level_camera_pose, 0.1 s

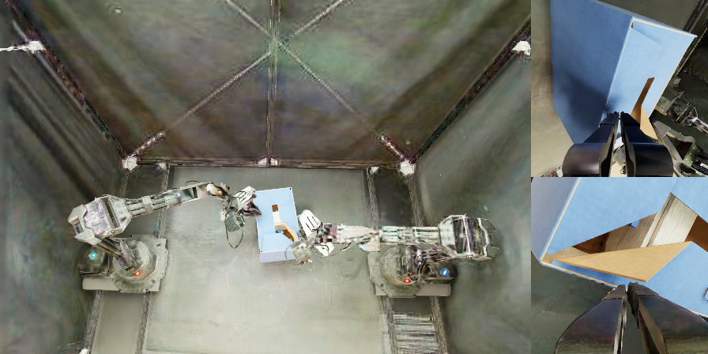R 132 1054 317, -43 86 28, -56 -49 67, 0. L -9 1060 381, 71 68 -15, 69 -63 36, 0. Camera 1239, 1 90 44, 100 -1 0
R533763329457586528444451567000 L498765345571568485569437536000

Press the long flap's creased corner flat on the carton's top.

R524764325455585527443449565000 L497767345569570484571439536000
